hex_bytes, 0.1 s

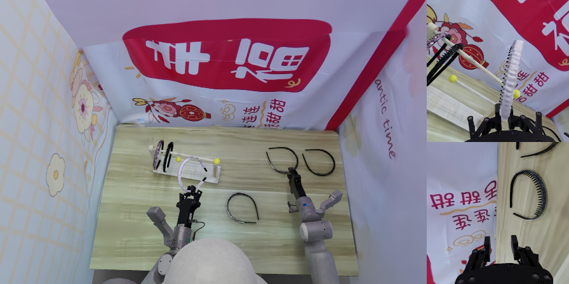R 291 1126 386, -11 44 89, 5 90 -44, 31. L -80 1034 300, 15 12 98, 77 -64 -4, 8. Camera 1258, 0 91 42, 100 0 0

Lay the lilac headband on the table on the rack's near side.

8008008008008008009107667CE7D781C77F6D2FFF
